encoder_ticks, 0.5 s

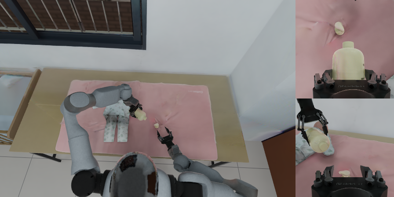R joints -70 26 -28 123 39 7 32, 388 -122 119, 85 40 -34, 43 -90 0, 62. L joints 144 66 -74 -78 -44 -4 49, 500 53 110, -11 -32 -94, -83 55 -9, 71. Camera -15 -28 1333, 47 2 -88, 6 -100 2
1257,2349,1730,3451,2494,2128,2416,62,3690,2797,1210,1163,1545,2006,2607,71

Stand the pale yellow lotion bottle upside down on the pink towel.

1257,2349,1730,3451,2494,2128,2416,63,3683,2790,1209,1159,1546,2004,2609,30
